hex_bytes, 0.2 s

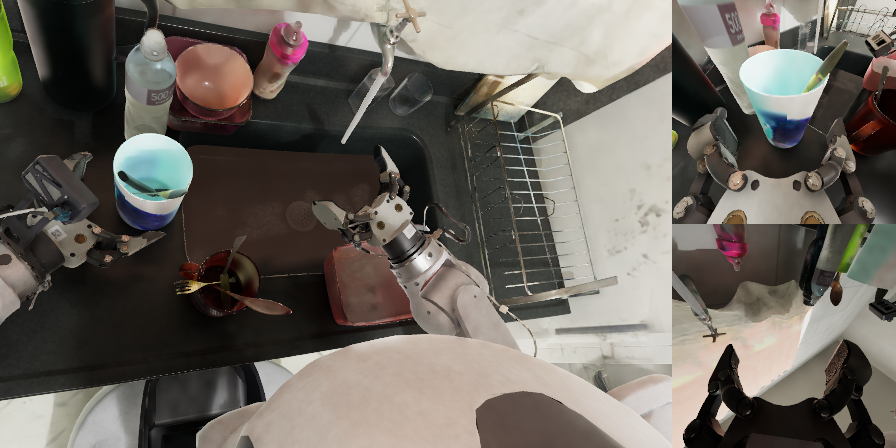R 253 506 249, -72 -4 69, -69 14 -71, 121. L -13 615 208, 67 18 72, 74 -1 -68, 121. Camera 720, 41 86 29, 90 -43 0

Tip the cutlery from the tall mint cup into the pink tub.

8008008008008008000007FA7FE94C800800800000
